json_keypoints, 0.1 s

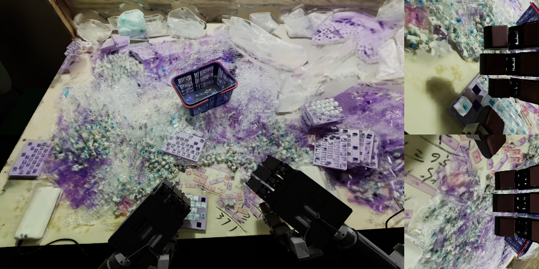R 327 -180 105, 1 85 -53, 99 5 11, 36, tips -23 92 161, -34 129 158, -38 149 132, -36 167 106. L 304 72 43, 7 -82 -57, -99 -1 -10, 13, tips -19 -100 154, -34 -123 142, -41 -127 106, -39 -146 81. Camera 215 1 619, 53 -3 -85, -3 -100 2
{"right": {"points": [325.5, -282.2, 168.5, 299.1, -181.8, 102.3, 354.3, -178.7, 108.3], "thumb": [-22.7, 92.0, 160.9], "index": [-33.8, 129.1, 157.5], "middle": [-38.4, 148.5, 132.4], "ring": [-35.9, 166.8, 105.8]}, "left": {"points": [295.9, 170.7, 111.3, 287.7, 72.0, 41.6, 320.2, 72.4, 44.8], "thumb": [-18.5, -100.2, 154.4], "index": [-33.6, -122.7, 142.0], "middle": [-40.9, -126.8, 105.9], "ring": [-38.8, -145.9, 81.1]}}

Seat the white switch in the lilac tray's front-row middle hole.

{"right": {"points": [325.4, -282.2, 168.3, 299.4, -181.6, 102.3, 353.7, -178.6, 108.2], "thumb": [-22.4, 92.1, 160.9], "index": [-33.7, 129.1, 157.6], "middle": [-38.5, 148.3, 132.2], "ring": [-35.9, 166.9, 105.9]}, "left": {"points": [295.6, 170.3, 111.3, 287.8, 71.6, 41.6, 319.4, 72.0, 44.7], "index": [-33.7, -122.7, 142.0], "middle": [-40.9, -127.0, 106.1], "ring": [-38.8, -146.0, 81.2]}}
